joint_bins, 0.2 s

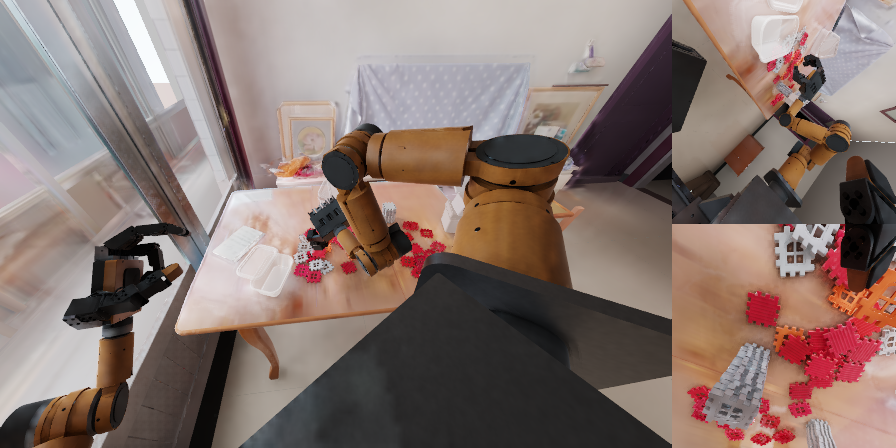R joints -10 88 92 105 35 -107 -5, 596 -391 68, 4 -19 -98, -69 71 -16, 51, tips -94 -72 150, -112 -134 149, -79 -142 149, -38 -91 41, -19 -109 34. L joints -90 -103 -95 93 21 43 89, 523 40 329, -39 -92 2, 92 -39 10, 69, tips -94 70 152, -117 143 154, -92 160 151, -37 91 42, -18 109 35. Torso joints 477. Base. Head -38 42. Camera 79 -39 686, 59 -46 -66, -61 -79 0

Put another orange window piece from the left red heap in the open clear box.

134 126 128 128 126 132 124 84 128 128 128 128 128 128 128 128 128 128 128 128 128 128 128 128 128 128 128 128 128 128 115 128 128 128 128 128 128 128 128 128 128 128 128 128 128 128 128 128 128 128 128 128
